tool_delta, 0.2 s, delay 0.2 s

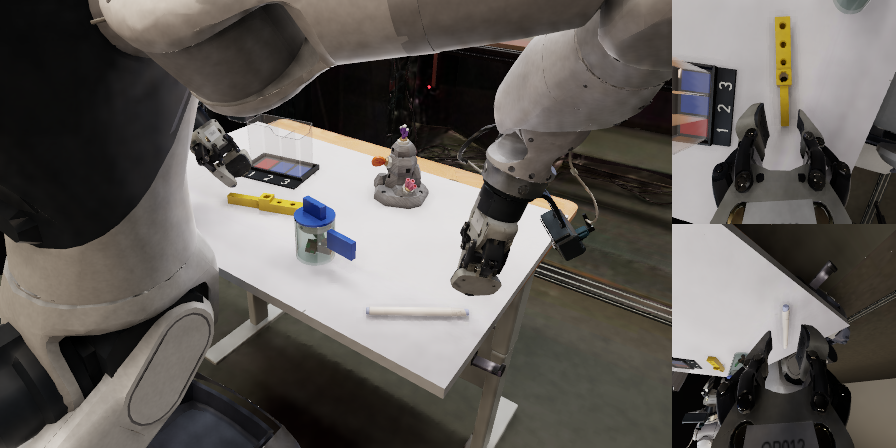R 175 430 550, -21 98 0, -2 0 -100, 34. L -185 436 870, 59 79 -19, -31 0 -95, 40. Camera 490, 0 53 85, 100 0 0

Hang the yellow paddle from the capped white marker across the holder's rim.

R504501508500500500501 L499501507500500500501
